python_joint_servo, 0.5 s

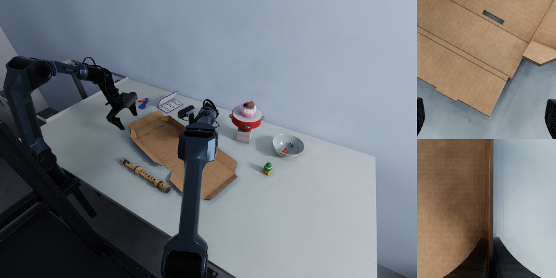R joints 24 144 -115 35 50 -68, 472 26 22, 15 55 -82, 96 -26 0, 2. L joints 7 109 -71 -17 55 96, 366 300 65, 11 -25 -96, -97 -22 -6, 99. Camera -109 -429 657, 63 39 -67, 52 -85 0
right.servo_j([0.427, 2.505, -2.005, 0.616, 0.871, -1.193])
right.gripper.move(0.002)
left.servo_j([0.126, 1.902, -1.235, -0.299, 0.965, 1.682])
left.gripper.move(0.099)

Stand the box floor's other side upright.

right.gripper.move(0.000)
left.servo_j([0.205, 1.928, -1.116, -0.414, 0.865, 1.775])
left.gripper.move(0.100)
